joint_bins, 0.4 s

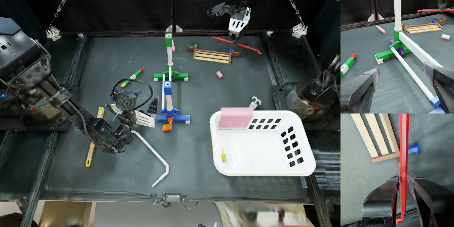R joints -54 9 20 0 62 -26, 286 -259 77, -2 -3 -100, 90 -44 -1, 8. L joints -34 29 28 76 89 -150, -2 86 105, 91 -39 -13, -39 -92 4, 59. Camera -399 -5 674, 50 2 -87, 1 -100 -2

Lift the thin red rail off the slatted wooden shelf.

98 115 153 129 117 122 0 128 128 128 128 128 128 253
